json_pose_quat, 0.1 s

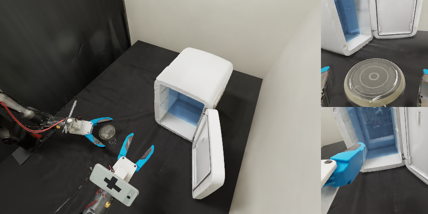R 377 -197 263, 97 24 -10, 21 -94 -27, 78. L 329 7 125, 65 -72 -24, -75 -66 -8, 126. Camera 244 -437 874, 41 41 -82, 70 -71 0
{"right": {"position": [0.377, -0.197, 0.263], "rotation": [0.172, -0.743, 0.012, -0.647], "gripper": 0.078}, "left": {"position": [0.329, 0.007, 0.125], "rotation": [0.228, 0.706, -0.346, 0.575], "gripper": 0.126}}

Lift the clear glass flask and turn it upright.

{"right": {"rotation": [0.173, -0.743, 0.011, -0.647]}, "left": {"position": [0.326, 0.007, 0.120], "rotation": [0.226, 0.709, -0.348, 0.571], "gripper": 0.130}}
